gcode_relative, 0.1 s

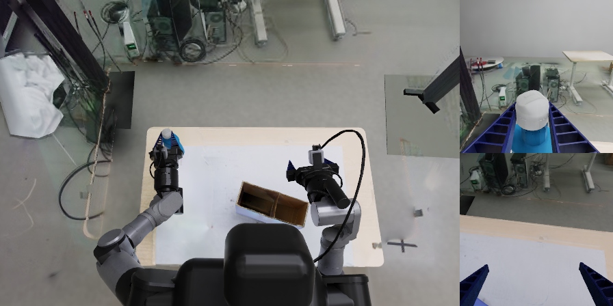R 434 -212 299, 79 14 -59, 16 -99 -1, 103. L 573 295 207, 100 8 0, 8 -100 0, 37. Camera 57 31 1389, 35 1 -94, 1 -100 -1

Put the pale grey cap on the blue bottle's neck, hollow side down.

T2 G91 G1 X-0.4 Y-0.1 Z-4.0 A0.0 B0.0 C0.0 S0.0
